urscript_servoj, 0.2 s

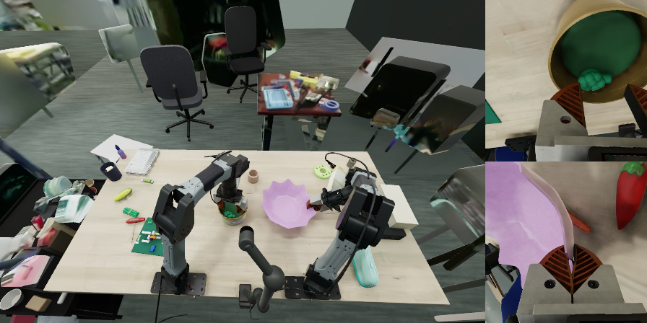R joints -29 106 77 -80 -37 -29, 283 -277 98, 5 66 -75, -10 -74 -67, 5. L joints -32 109 93 -83 4 -16, 261 67 116, -16 2 -99, -26 -96 2, 56. Camera -130 -7 877, 66 3 -75, 3 -100 -1
servoj([-0.5086, 1.8567, 1.3459, -1.4048, -0.6497, -0.5049]) # right
rq_move(243) # right
servoj([-0.5559, 1.8977, 1.6303, -1.4549, 0.0748, -0.2866]) # left
rq_move(122) # left

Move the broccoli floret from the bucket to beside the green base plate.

rq_move(255) # right
servoj([-0.5570, 1.9563, 1.6311, -1.4576, 0.0698, -0.2792]) # left
